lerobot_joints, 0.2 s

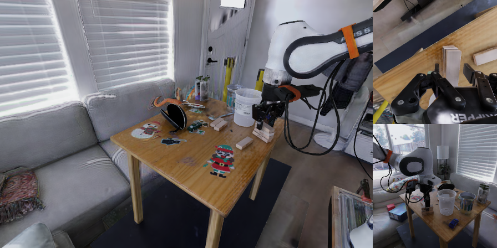R joints -12 -19 2 -140 0 120 25, 422 -82 54, -3 0 -100, 57 82 -2, 52. Camera 336 588 404, 48 -72 -50, -82 -57 2
{"j1.pos": -12.5, "j2.pos": -19.1, "j3.pos": 1.6, "j4.pos": -139.8, "j5.pos": -0.1, "j6.pos": 119.8, "j7.pos": 24.6, "grip.pos": 59}

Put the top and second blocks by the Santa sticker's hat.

{"j1.pos": -12.4, "j2.pos": -19.7, "j3.pos": 1.6, "j4.pos": -141.6, "j5.pos": -0.2, "j6.pos": 122.5, "j7.pos": 24.3, "grip.pos": 47}
